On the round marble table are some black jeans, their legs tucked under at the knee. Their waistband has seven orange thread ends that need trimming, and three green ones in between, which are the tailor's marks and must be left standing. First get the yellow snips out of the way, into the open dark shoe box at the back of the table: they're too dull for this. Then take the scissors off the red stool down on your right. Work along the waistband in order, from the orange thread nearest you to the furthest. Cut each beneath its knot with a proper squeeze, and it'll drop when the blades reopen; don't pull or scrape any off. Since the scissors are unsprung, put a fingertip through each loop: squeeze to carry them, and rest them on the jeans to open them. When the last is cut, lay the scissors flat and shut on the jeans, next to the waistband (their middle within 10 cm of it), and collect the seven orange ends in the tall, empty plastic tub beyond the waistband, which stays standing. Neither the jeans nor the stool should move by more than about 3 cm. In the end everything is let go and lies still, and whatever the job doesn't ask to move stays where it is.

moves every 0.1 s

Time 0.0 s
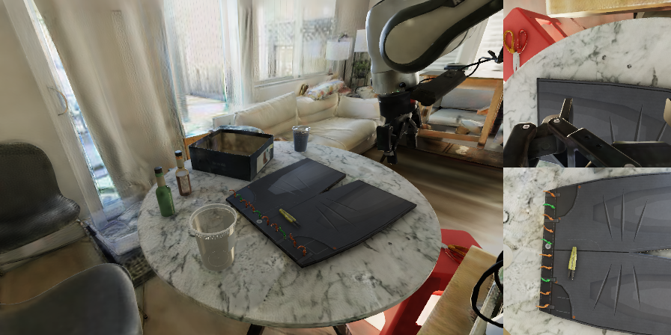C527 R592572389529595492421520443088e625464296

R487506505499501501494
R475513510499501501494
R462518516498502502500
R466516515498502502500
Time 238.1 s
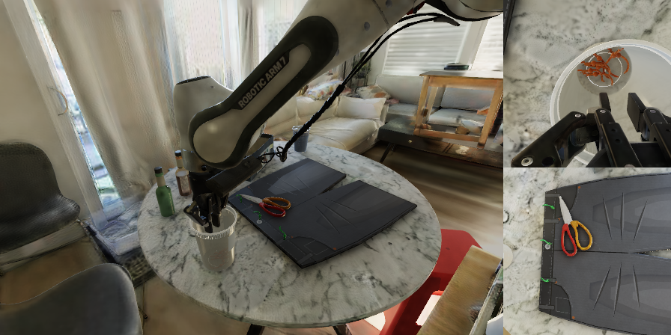C527 R471607369500600500444500417024e570484335

R502499499
R502499499
R502499499
R502499499
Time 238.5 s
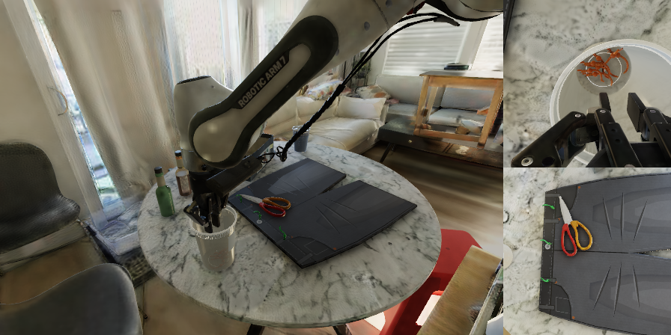C527 R471607369500600499444499417024e570484335

R502499500
R502500500
R502499500
R502500499
R502500499
R502482499
R502464499
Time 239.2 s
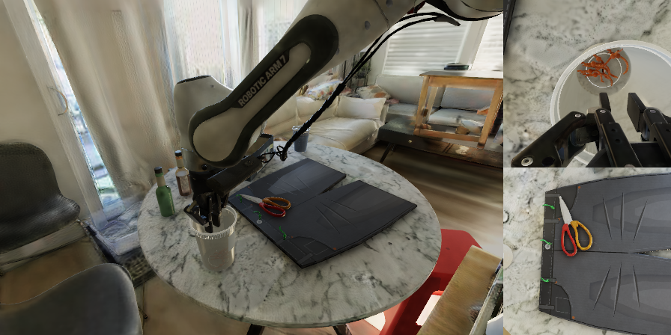C527 R471605369500600499444499417024e571484335

R502448500501500500512
R501438501501500500512
R501438500501500500523
R501442500500500500514
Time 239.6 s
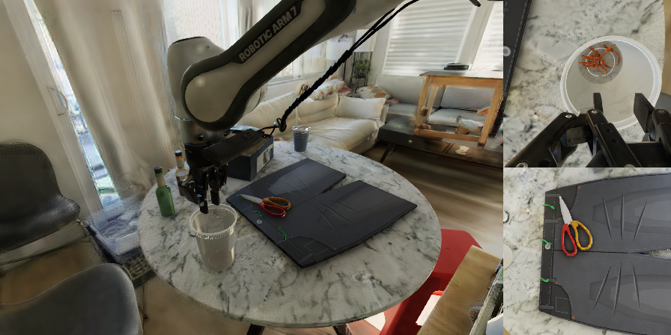C527 R471588369500600499444500417042e576479331

R501462501500500500513
R501480502
R500494502
R499501502
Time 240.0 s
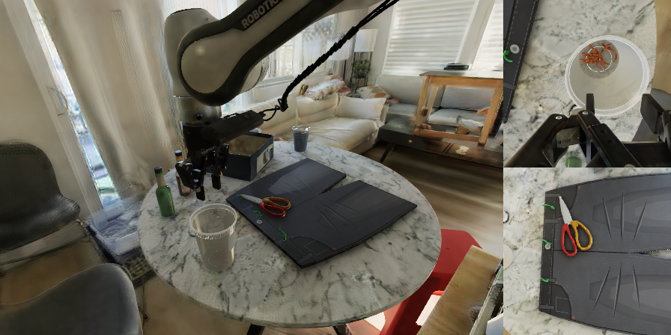C527 R472581369500600500444500417050e578476329

R499502502
R498502502
R498501501
R498501501
R498501501
R497500501
R497500501
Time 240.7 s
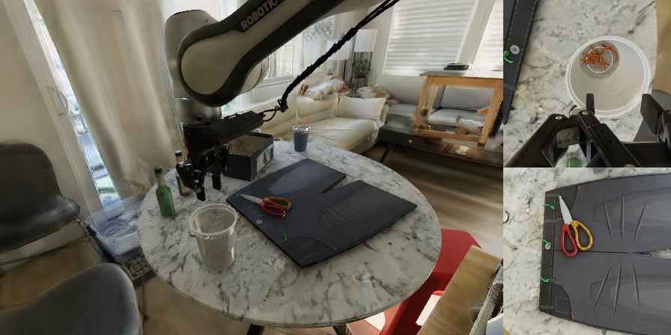C527 R472581369500600499444500417050e578477329

R498500501
hold
hold
hold
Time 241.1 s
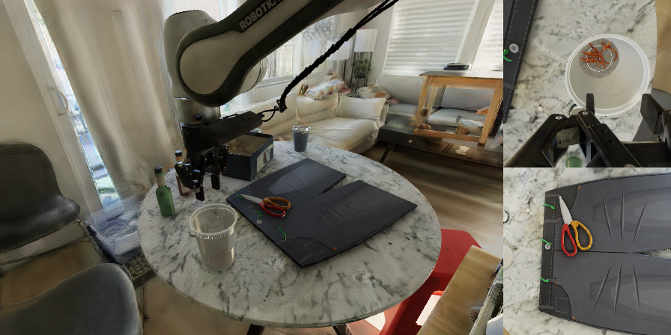C527 R471581369500600499444499417050e578477330

hold
hold
hold
hold
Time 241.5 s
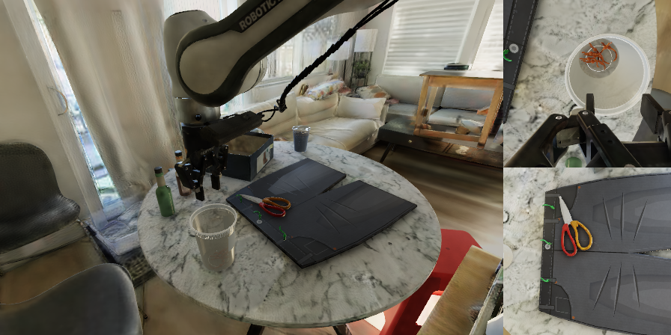C527 R471581369500600499444499417050e578477330

hold
hold
hold
hold
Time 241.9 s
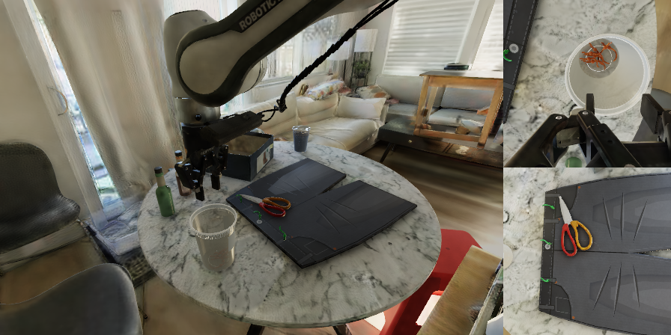C527 R471581369500600499444499417050e578477330

hold
hold
hold
hold
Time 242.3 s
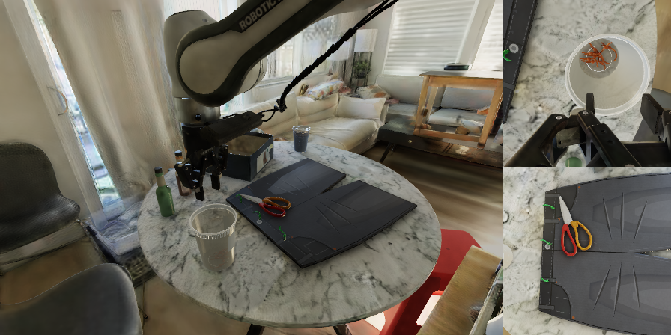C527 R471581369500600499444499417050e578477330

done
